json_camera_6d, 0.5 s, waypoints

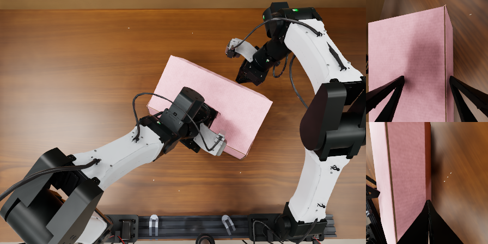R 169 -126 756, -42 37 83, 45 -71 54, 0. L 78 11 731, 62 -1 79, -39 86 32, 85. Camera 788, 0 -30 -95
{"right": {"position": [0.169, -0.126, 0.756], "rotation": [-0.785, -0.605, -0.131, 0.453, -0.706, 0.545], "gripper": 0.000}, "left": {"position": [0.078, 0.011, 0.731], "rotation": [0.682, 0.510, -0.523, -0.395, 0.860, 0.324], "gripper": 0.085}}

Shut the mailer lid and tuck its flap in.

{"right": {"position": [0.149, -0.105, 0.758], "rotation": [-0.768, -0.627, -0.132, 0.421, -0.649, 0.634], "gripper": 0.000}, "left": {"position": [0.078, 0.011, 0.731], "rotation": [0.682, 0.510, -0.523, -0.395, 0.860, 0.324], "gripper": 0.084}}
